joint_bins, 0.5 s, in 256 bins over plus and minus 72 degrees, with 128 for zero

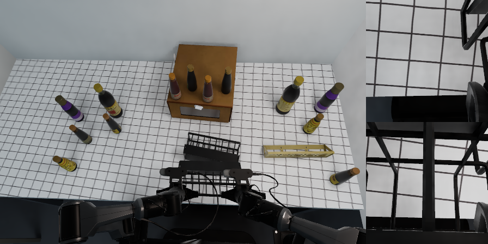R joints 68 74 -46 -21 56 74, 154 -105 126, 32 2 -95, 6 -100 0, 2. L joints -74 74 -45 21 60 -84, 139 116 127, 33 2 -95, 6 -100 0, 2. Camera -6 2 1029, 42 13 -90, 11 -99 -10

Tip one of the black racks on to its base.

120 135 128 150 129 109 0 139 133 130 105 126 150 0
